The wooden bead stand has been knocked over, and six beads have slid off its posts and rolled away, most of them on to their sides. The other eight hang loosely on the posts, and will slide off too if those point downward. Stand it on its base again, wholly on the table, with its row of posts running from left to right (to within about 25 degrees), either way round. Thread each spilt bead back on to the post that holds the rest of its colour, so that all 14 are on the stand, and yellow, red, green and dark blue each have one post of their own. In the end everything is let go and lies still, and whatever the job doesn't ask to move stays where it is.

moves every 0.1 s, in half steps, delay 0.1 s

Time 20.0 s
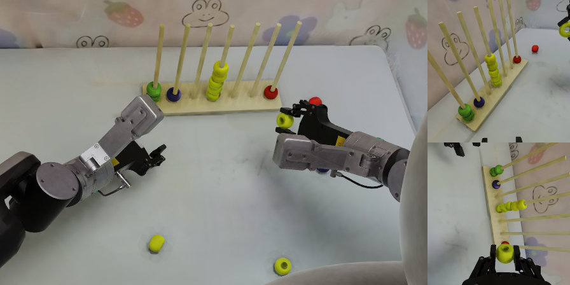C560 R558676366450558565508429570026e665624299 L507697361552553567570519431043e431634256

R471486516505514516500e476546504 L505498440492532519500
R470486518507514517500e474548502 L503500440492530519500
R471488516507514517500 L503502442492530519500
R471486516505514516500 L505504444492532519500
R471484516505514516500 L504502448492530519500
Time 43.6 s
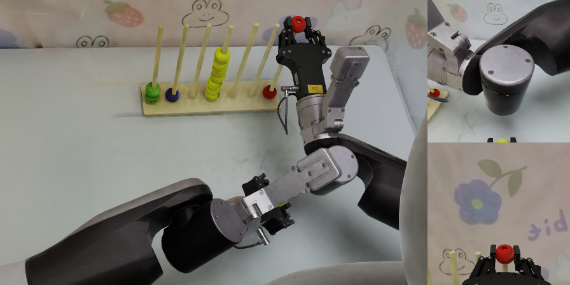C560 R563661404484484597598503517026e640654300 L560689336556565551556516418026e450653271

R502570498473502492500 L492482527506494504500
R500550496478500496500 L494488520504494502500
R502550496480500498500 L492486519504494502500
R502568498472500496500 L490486521502494504500e502494522
R502552498478500496500 L495488518502496504500e500490524
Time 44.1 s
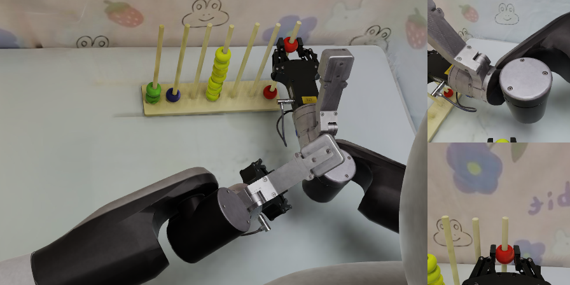C560 R563676404484505599599500516027e640654300 L557685341551566556559520422026e452654273

R502550498480502496500e495510490 L492488521506496504500
R504564498472502496500e491512489 L490488523503494506500
R502556496478502498500 L492490519502494504500
R502552498478500498500 L494486522504494502500e502492522
R502568498470500495500 L490488525504494504500e500488526
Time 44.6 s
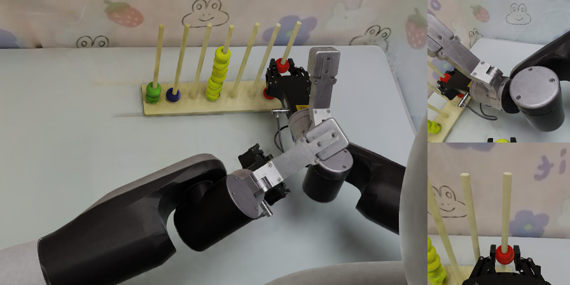C560 R563690403485526595599500516027e639655299 L555682346546566560562524425026e454653277

R504548500480502496500 L490490521504496504500
R502532502478502496500 L490488521503494506500
R500538500468502495500 L488486529503492506500
R500518504482502498514 L489482531506492504500e505486531
R500502504498500500509 L487482533505492506500e501480534
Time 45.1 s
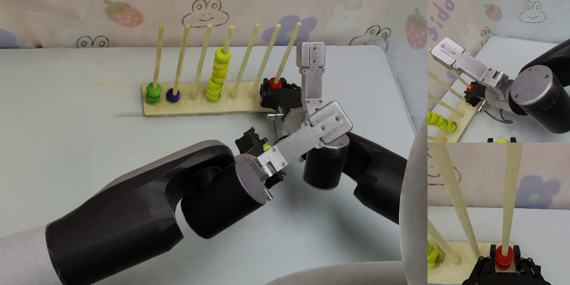C560 R564703402487548587599499516028e637655300 L553679352539566564565529430026e456653281

R506492474500500500505 L485482533505492508500
R514486447 L489482531505492506500
R522490432498496500500 L492484527504492504500e506486527
R528492430498494500500e554494452 L490486525504494504500e499480530
R529494438498494500500e548492454 L490484525505496506500
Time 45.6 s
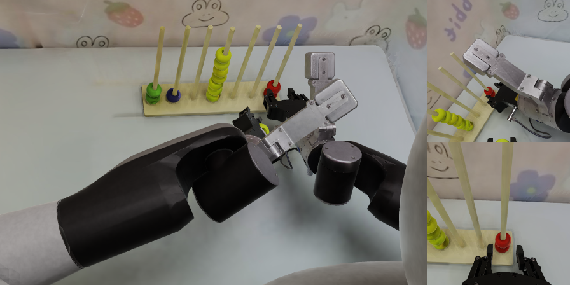C560 R566700393485549586598500518036e643654296 L550675360531565569568535436026e457650288

R535498441496492500500 L488488523503494506500
R541498441496490498500 L490484525504492504500e506484525
R534500459498494498500 L492488519504494502500e496474528
R533502461498494500507 L490486523505496506500
R538504453496490500507 L486486527503494508500
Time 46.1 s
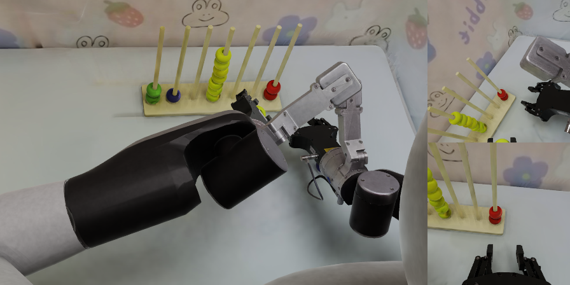C560 R575699378478551583597500526038e657647286 L547671366523564573570542441026e459646294

R546508454496490498505 L489480531503492506500
R544508459498490498500 L489480531506490504500e505474531
R539512463496490498500 L489480531505490506500e501466534
R537514465496490498500 L483478535505492508500
R531514468496490500500 L487478531505494506500
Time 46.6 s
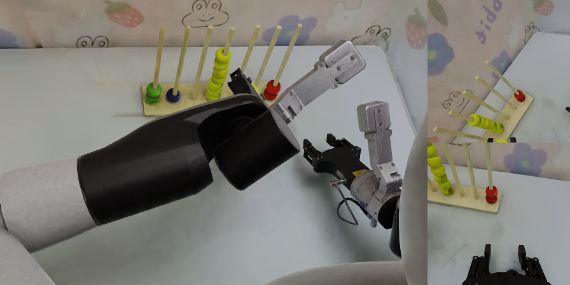C560 R583700369471553580594500534042e667638280 L544667373515563577571547448026e461642299

R529516470496490498500 L485478531505492506500
R524516472496490498500 L488478529505490506500e505466531
R520514476496488500500 L490478529503492506500e503456536
R513510485498494500500 L490482521503496506500
R515510491498496498500 L493486515504496504500
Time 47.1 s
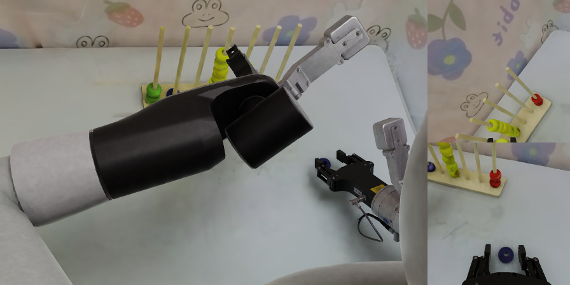C560 R589703362464555575590501543042e673629277 L541661380506560580572553455026e463637305

R509510487498494498500 L495488516504494504500e500466522
R513508489498494498500 L495484518504494504500e498454528
R507506493 L493486515504498504500
R506506497500498500500 L493492509502498502500
R504506494498496500500 L493492509502496502500e497466516
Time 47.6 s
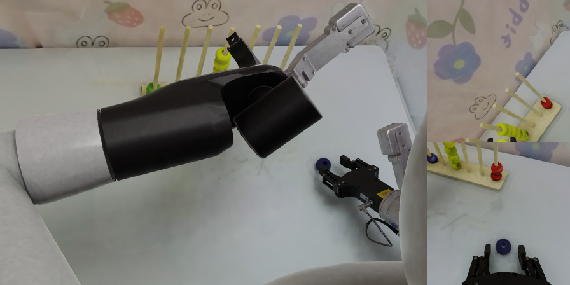C560 R591705360461556573588500547042e674626276 L540658383502559581572556458026e463630309

R507506493 L495490512e496454520
R506506495500496500500 L491484515504496504500
R505506492500494500500 L491490513504496504500
R506506495 L497494508e499462514
R504502498 L498498504e497464512
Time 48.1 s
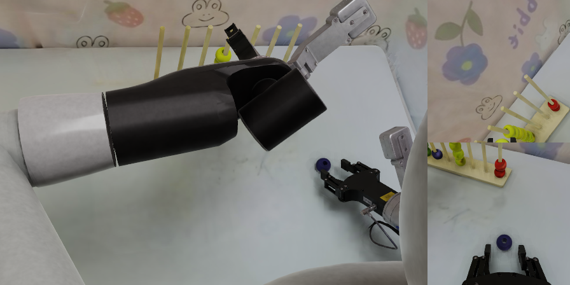C560 R591706359458557571586500551042e675624276 L539656385499558582572557461026e463624312

L494494505
L496502502
L496502502
L496500502
hold
hold
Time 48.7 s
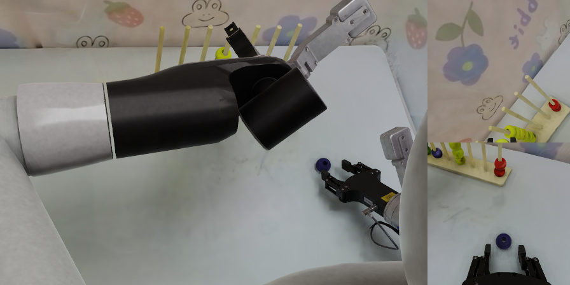C560 R592706359458557570586500551042e674625276 L539656385498557582572558461026e463620313

hold
R493510511 L499504530
R486520523 L501506560
R482516523 L499502556e515462517
R482512523500500500494 L501502536e511460517
R484514527500500500494 L499500530
R488508519500500502479 L498504518
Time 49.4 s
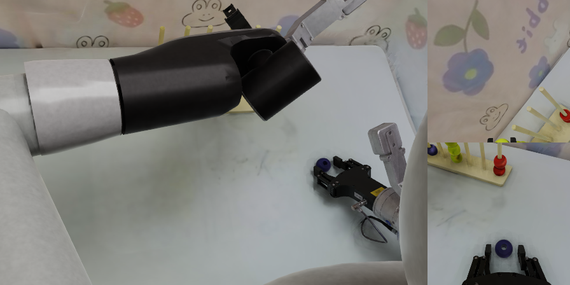C560 R589710363459558570586500551039e672630278 L538657396498557582572558461026e464615316

R493502507500500502482 L495506508
R498498502500500500489 L492508501e494482501
R498498502500500500494 L486508503e492478501
R488470505502498496494 L488502503499492490500
R479444506503498492494 L494502499498482476500
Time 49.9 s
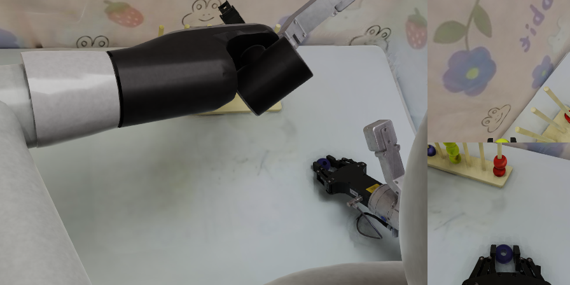C560 R588711364458558570586500551026e671632279 L536659398498557582573557462026e464612316

R463434513507496493504 L496502500498482474500
R450438516507496493500 L498504500500486478500
R445442515507496493500 L498502500500486482500
R459456513504496496500 L498504496499490488500
R463466511504496496500 L500504498499494488500
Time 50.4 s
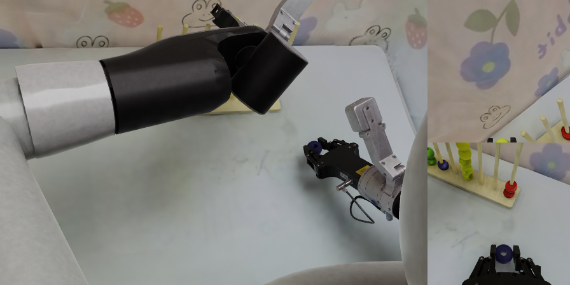C560 R579698367461559571584491554026e669633282 L535658399497557582587541474026e463616315

R465470511504498494500 L502504498499494488500
R461468511504498496500 L500504498499492490500
R469474509 L500504496499494492500
R475478508502498498500 L502504498499496492500
R479482506 L502504498499496494500
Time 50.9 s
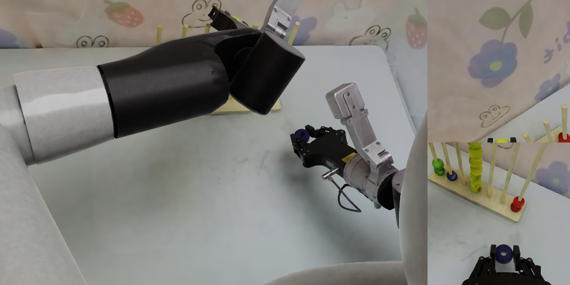C560 R572692369463560571583487555026e666637286 L535658399498557582592533479026e463618314

R484484505502498498500e488516503 L502502496e500490502
R486486505 L502502498498498496500e498488504
R486490503
R490492501 L500502498500498498500
R494492503 L498504498499490486500
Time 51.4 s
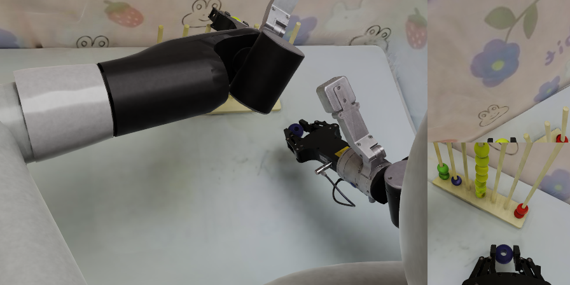C560 R568690369463560571582485556026e663640287 L535659399498558581594530481026e463618314

R496494502 L498506498500482472500
R498496502 L498506498501478468500
R500496502 L498508498499478468500e499516494
R500496502 L500506498498488482500e500504498
R500496502
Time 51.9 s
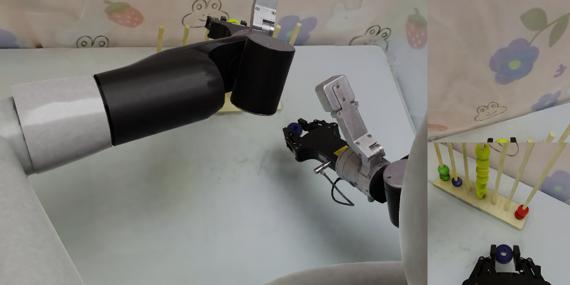C560 R568690369463560571582485556026e663640288 L534660399498558581600508496026e462622312

hold
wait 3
L500508500503492490508
L500516500503486482500
L502542498509492489500
L502556498516498497500
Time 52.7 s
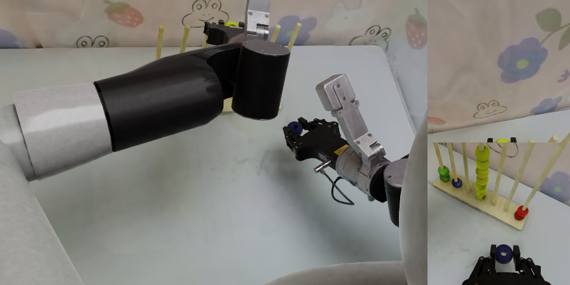C560 R568689370463559571582485556026e663640288 L534662399498556583600500503027e463625311

L503560492514502501500
L501546494516502501500
L498526496510500501514
L499520494500500500509
R490494501502498496500 L492496473500500500505
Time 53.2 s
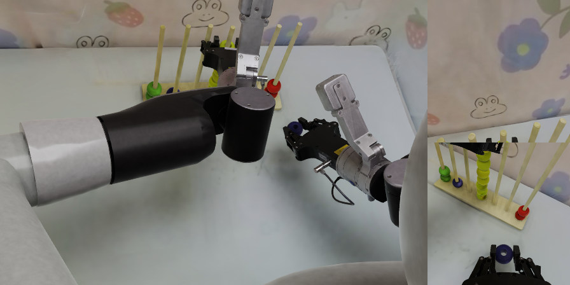C560 R568689370463559571582485555026e663640288 L534671399498545589600499503033e462631308

R480488504502498494500 L486486447
R469484505502498496500 L469486439
R468484503502498496500 L454488446498504500500
R470486503502496496500 L446490451
R478490502 L463494467e461502465
